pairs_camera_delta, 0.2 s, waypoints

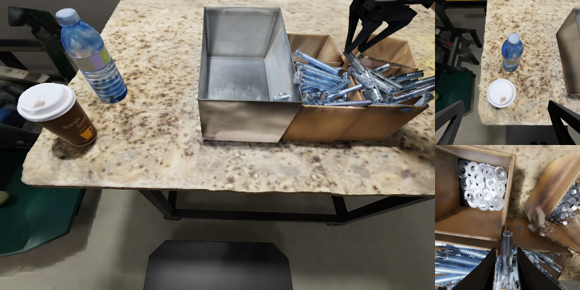R 269 -191 373, -3 51 86, 99 -10 9, 25. L -276 -135 176, -1 -16 99, 100 2 1, 99. Base. Camera 358, 2 -52 -85

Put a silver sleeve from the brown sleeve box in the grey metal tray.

R: position x=+0 y=+3 z=+5 rotation rx=-0.2 ry=+0.7 rz=+0.6 grip=+1 | L: position x=+0 y=+0 z=+1 | base forward=+0 left=+0 turn_left=+0.0
